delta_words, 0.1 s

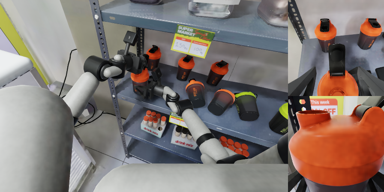R -12 469 547, -85 5 53, 53 1 85, 77. L -17 336 546, 49 37 79, 85 1 -53, 61. Base. Camera 532, 1 72 70, 100 -1 0

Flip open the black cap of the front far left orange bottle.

R right 0 tipaway 0 close 14 L left 1 near 5 tipaway 0 open 1 B500500500
